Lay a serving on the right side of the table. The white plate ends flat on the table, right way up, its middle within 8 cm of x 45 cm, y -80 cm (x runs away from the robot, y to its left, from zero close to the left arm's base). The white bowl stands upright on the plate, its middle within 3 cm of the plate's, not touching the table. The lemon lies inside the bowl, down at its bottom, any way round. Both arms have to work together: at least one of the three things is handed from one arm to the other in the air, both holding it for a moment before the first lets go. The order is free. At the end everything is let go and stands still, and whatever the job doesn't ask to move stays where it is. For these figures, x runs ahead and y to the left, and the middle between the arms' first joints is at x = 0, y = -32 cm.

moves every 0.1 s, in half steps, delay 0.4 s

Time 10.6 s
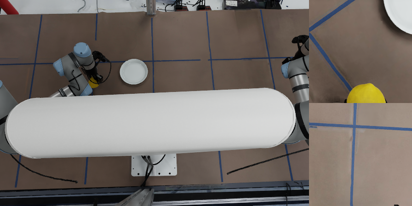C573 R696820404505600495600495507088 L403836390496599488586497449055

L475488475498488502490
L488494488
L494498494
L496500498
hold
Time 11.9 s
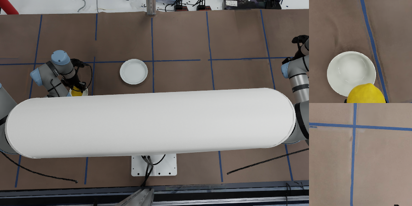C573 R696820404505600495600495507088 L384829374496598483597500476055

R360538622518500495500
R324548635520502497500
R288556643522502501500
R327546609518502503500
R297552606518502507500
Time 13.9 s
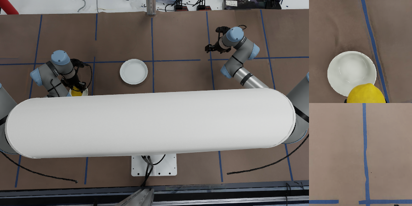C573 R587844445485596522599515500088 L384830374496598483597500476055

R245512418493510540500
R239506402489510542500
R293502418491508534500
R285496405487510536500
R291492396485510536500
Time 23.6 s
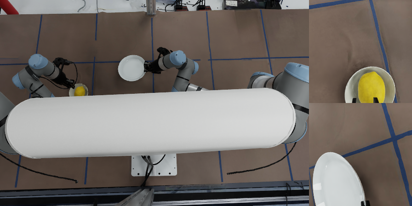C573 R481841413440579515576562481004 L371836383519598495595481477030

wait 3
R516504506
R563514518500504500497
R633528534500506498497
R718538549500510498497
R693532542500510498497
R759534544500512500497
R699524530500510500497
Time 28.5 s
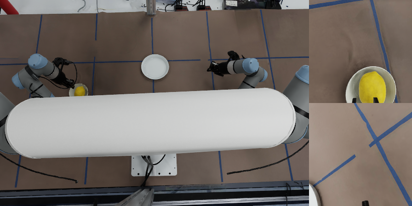C573 R576846415446579530569562462001 L371836383519598495595480477030

R287500475
R347498477
R401498483
R446500490
R472500495
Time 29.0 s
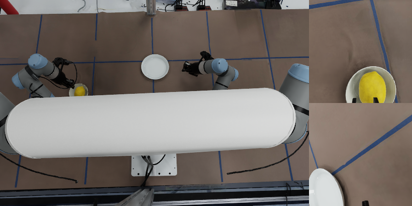C573 R538848416446579530569562462001 L371836383519598495595480477030

R486500496
R492502498
R496502498
R496502498
R496502498
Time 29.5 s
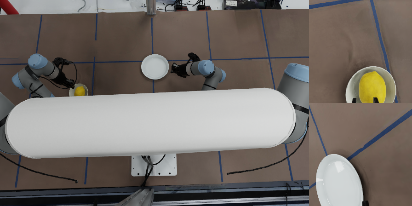C573 R523848414446579530569562462001 L371836383519598495595480477030

R496502498
R496502498
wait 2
R496504502500500500514
R494508502
R490514504500500500514
R486518504500500500514
R486518504
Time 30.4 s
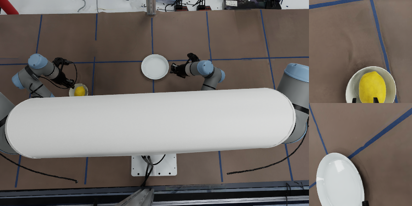C573 R522848414446579530569562462001 L371836383519598495595480477030

R486518504500500500509
R486518506500500500509
R486518506500500500509
R486516504500500502509
R488514504
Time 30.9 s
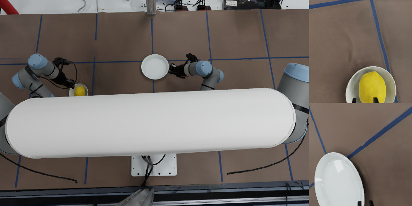C573 R520850414446579530569561462015 L371836383519598495595480477030

R490512504
R490512504
R492510504
R492510504
R494508504
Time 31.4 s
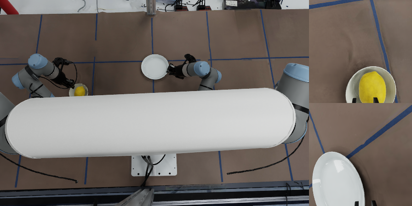C573 R518853415446579530569561462024 L371836383519598495595480477030

R494508504
R496506504
R496506502
R496506502
R496504502
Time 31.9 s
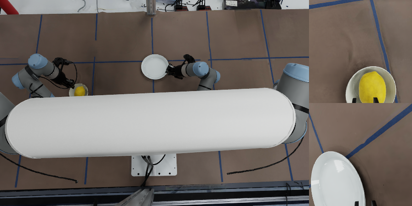C573 R517855415446579530569562462024 L371836383519598495595480477030

R496504504
R496504504
R496506504
R496506504
R496506502
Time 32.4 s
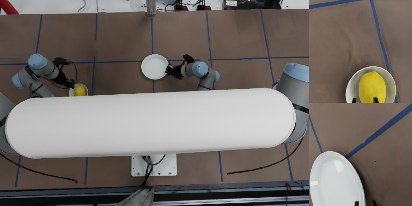C573 R516856416446579530569562462024 L371836383519598495595480477030

R496506502
R496504502
hold
hold
hold
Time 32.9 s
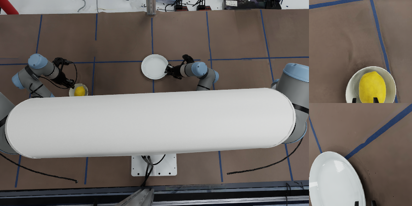C573 R516857416446579530569562462024 L371836383519598495595480477030

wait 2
R500502502
R498506502
R496508502500500500477
R494510502500500498477
R496508502500500498477
R496506502
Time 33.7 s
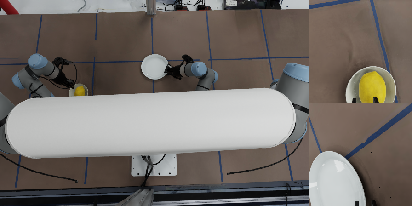C573 R515857416446579530569562462024 L371836383519598495595480477030

R498504500500500500490
R500504500
R502498500
R502494500
R502482500
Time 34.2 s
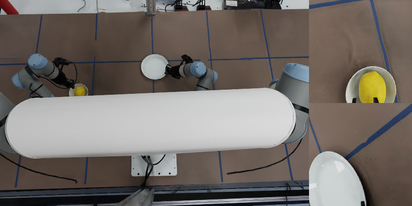C573 R514858417446579530569562462004 L371836383519598495595480477030

R502470500
R502460500
R504456500
R504452500
R504452502
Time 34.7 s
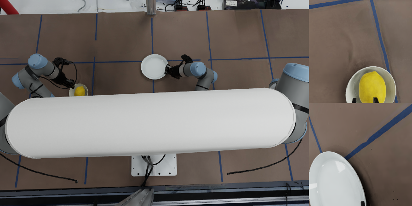C573 R514858417446579530569562462004 L371836383519598495595480477030

R504450502
R502450502
R502450502
R502450502
R504450502
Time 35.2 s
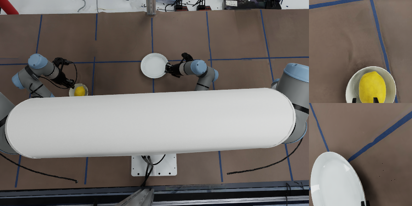C573 R514852416446579530569562462004 L371836383519598495595480477030

R504450502
R504450502
R504450500
R502462500
R502472500
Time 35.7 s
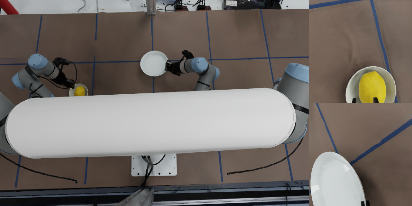C573 R514844417446579530569562462004 L371836383519598495595480477030

R502484502
R502490502
R504494502
R504496502
R502496502
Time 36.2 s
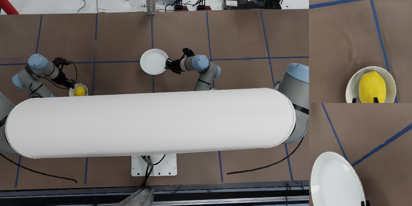C573 R514838417446579530569562462004 L371836383519598495595480477030

R502498502
R502498502
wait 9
R518504501
R568518508
R645534516
R735550519
R709546516
R774548504
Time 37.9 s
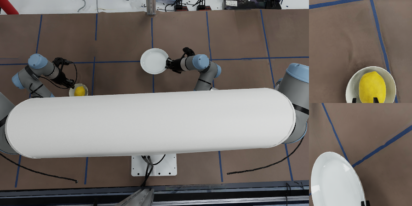C573 R515838417446579530569562462004 L371836383519598495595480477030

R710534498
R776532480
R715522479
R781516453
R717510459
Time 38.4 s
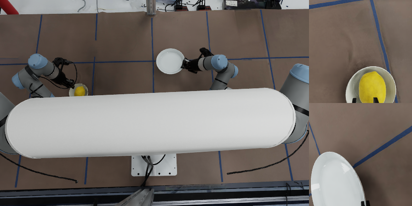C573 R543843419446579530569562462004 L371836383519598495595480477030

R770502430
R706500440
R745490410
R757482388
R705484406
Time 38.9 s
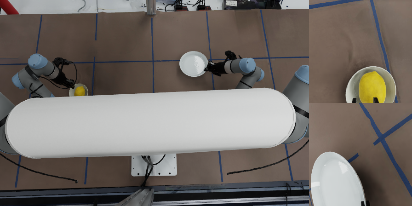C573 R580847415446579530569562462004 L371836383519598495595480477030

R693480400
R646482417
R602488439
R565492460
R535498477
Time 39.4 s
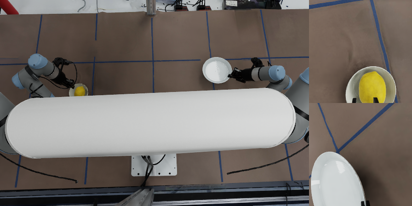C573 R615845403446579530569562462004 L371836383519598495595480477030

R518500489
R510502496
R506502498
R504502498
hold
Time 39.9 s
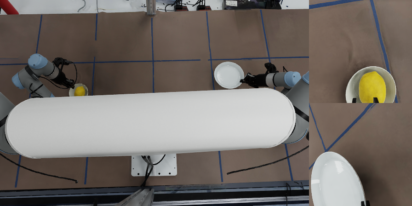C573 R630843394446578530569562462004 L371836383519598495595480477030

hold
R502506498 L496504500
R502508500 L492508500500500498500
R502518500 L486516500500500496500
R500526500 L478522501500500494500
R498532500 L472526501498500492500
R498536500 L468528503498500492500
R498538500 L466530503498500492494
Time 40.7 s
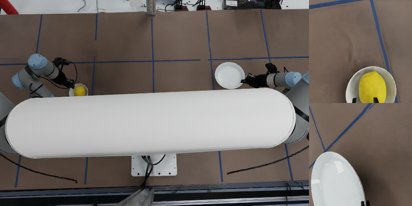C573 R631843394446579530569562462004 L371836383519598495595480476030

R498540500 L466530503498500492494
R498540502 L468532503498500492492
R498540502 L470532503498500492490
R498540502 L478534503498500494500
R498540500 L486536502
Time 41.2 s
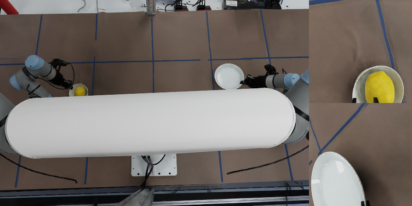C573 R631848394446579530569562462004 L367840383523597494594477476030

R498538500 L494540502
R498536500 L502542500
R498532500 L508542498
R496530500 L512542498
R496526502 L512536498
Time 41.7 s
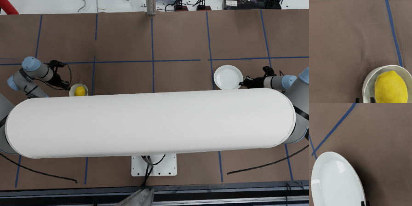C573 R631853394446579530569562462004 L363845383526596493593473477020

R496522502 L510530500
R498516502 L510520500500500498492
R498512500 L508512500500500498492
R500506500500500500514 L510508500500500498480
R500502498500500500511 L510504500500500500480
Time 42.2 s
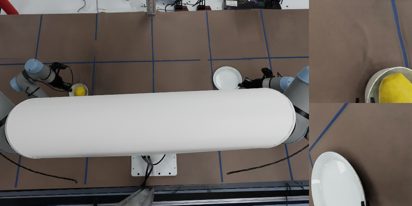C573 R631858394446579530569562462004 L364851383526596493593473477020

R502498498500500500519 L508502500500500500488
R504494496500500500519 L506502500500500500488
R508492496500500500508 L504498500500500500495
R510488494500500500507 L504494500500500500495
R514482494 L504486500500500500495
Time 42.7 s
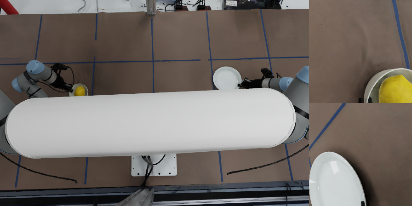C573 R631859394446578530569562462009 L365853382527596493593472477009

R516476492500498498500 L502478500
R516470492498494494500 L502472500
R516468490498488490500 L500468500
R512464492496480484500 L500466500
R510462492493474480500 L500464500
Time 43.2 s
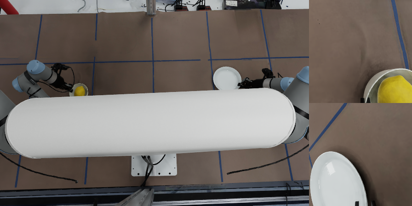C573 R632857393446578530569562462022 L365852382527596493593472477006

R508460494493468476500 L500464500
R508458494493466476500 L500462502
R506458494493464474500 L500462502
R506456496493464474500 L500462502
R504468496493474480500 L500472500
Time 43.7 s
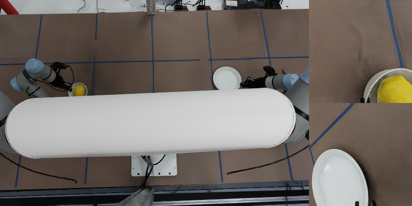C573 R634853392449582525575557467022 L365848382527596493593472477006

R504478498496482486500 L500480500
R502486498498490492500 L498488500
R502494498498494496500 L498492500
L498496500
L500496500
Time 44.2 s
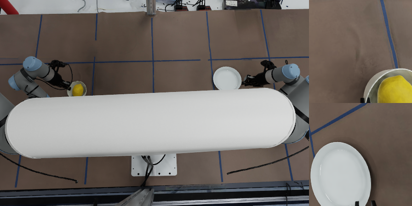C573 R635847391456589514586546479022 L366843382527596493593472477006

hold
hold
hold
L514502510
L557508534500496502495
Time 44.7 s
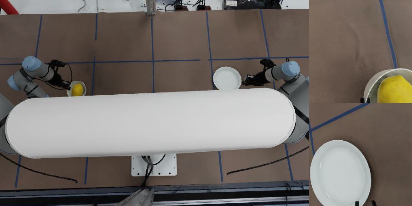C573 R635845391458590511588543482022 L365842382527596493593472477006

L626516564500492502495
L709522594500486504495
L687520580500488504495
L751518588500484504495
L694512562500488502495
L762504564500484502495
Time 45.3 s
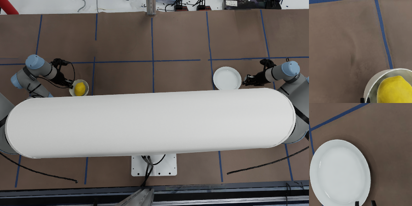C573 R635845391458590511588543482022 L372842386526596493594473478006

L705500544500488500495
L773488542500482500495
L715488527500486500495
L775474518500482500495
L712476509500486500495
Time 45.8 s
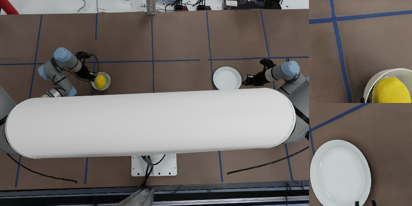C573 R635845391458590511588543482022 L404845398525597495595474485006

L756460498500484498495
L774446486502482496495
L722454483500486496495
L711450475500486496495
L663458477500490498495
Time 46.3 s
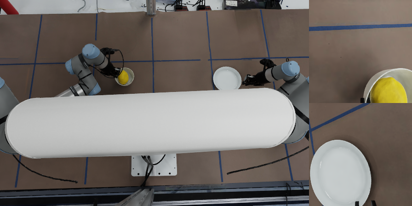C573 R635845391458590511588543482022 L440842402526597498596474493006

L614470483500492498495
L574480488
L540490493
L522496495
L512500498
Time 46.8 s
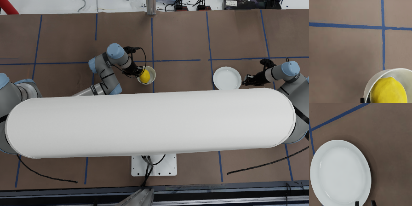C573 R635845391458590511588543482022 L473835400527596500596473500006

L506500498
L504502498
L504502498
L504502498
L504502498
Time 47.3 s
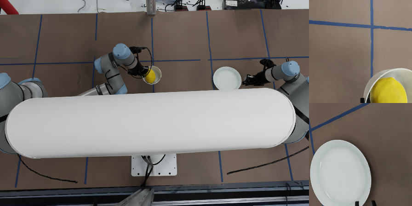C573 R635845391458590511588543482022 L480833399528596500596472502006

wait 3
R492500504
R469502519
R433504540500498498500
R388506565500496496500
R339504585500492494500
R293500596498490492500
R251494598498488492500
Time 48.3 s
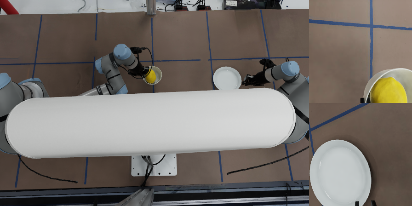C573 R634846392458590511588543482022 L480833399528596500596472502006

R296492574498490494500
R270484565498488492500
R245474552498488492500
R293476538500490492500
R263464527500488492500
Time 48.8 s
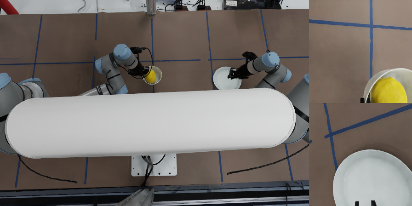C573 R610847404461592509590540484022 L480833399528596500596472502006

R244452512500486492500
R292458504500490494500
R272444489498488492500
R265432473498486492500
R253418458498486490500
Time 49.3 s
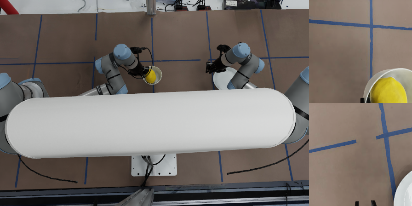C573 R577844412464593506593536489022 L480833399528596500596472502006

R305430462500488494500
R314424452500488494500
R332424447500488494500
R342424443500488494500
R362428446500490494500
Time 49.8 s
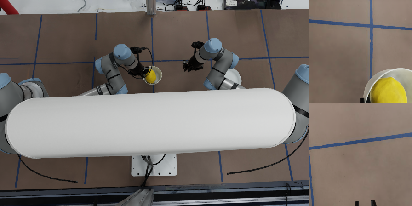C573 R542836410468595502595532495022 L480833399528596500596472502006

R397442455500492496500
R431460470
R459474481
R478484491
R488490494
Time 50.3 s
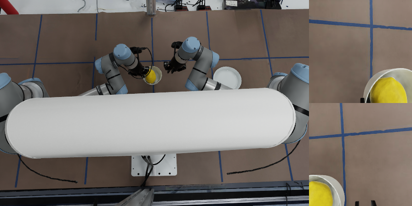C573 R517826402472596500596528500022 L480833399528596500596472502006

R492492496
R494494498
R496496498
R496496500
hold
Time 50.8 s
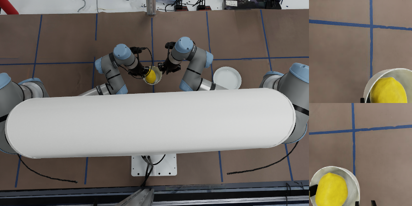C573 R511822399473596499596527502022 L480833399528596500596472502006

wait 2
L500494500
L502490500
L506480498
L508472498
L512464498
L514458498
L516456498
L516456498
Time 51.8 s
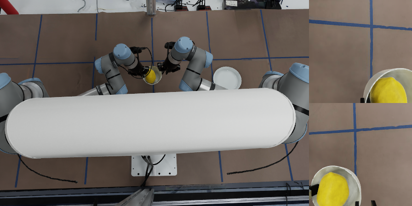C573 R511821399473596500596527502022 L480833399528596500596472502006

L516456500
L516456500
L514460500
L514462500
L510472500
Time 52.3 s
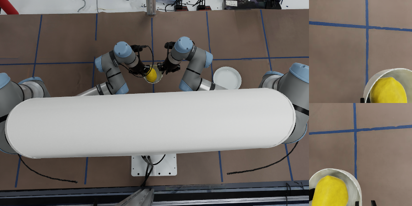C573 R511821399472596500596528502022 L482827398528596500596472502006

L508480500
L506488500
L504492502
L504496502
hold
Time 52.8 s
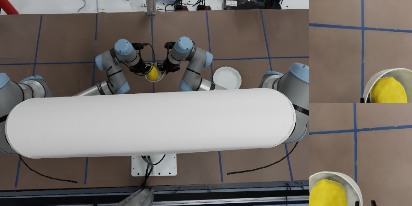C573 R510821399472596500596528502022 L483822398528596500596472502006

hold
hold
hold
R498500500500500500490
R496500500500500500490
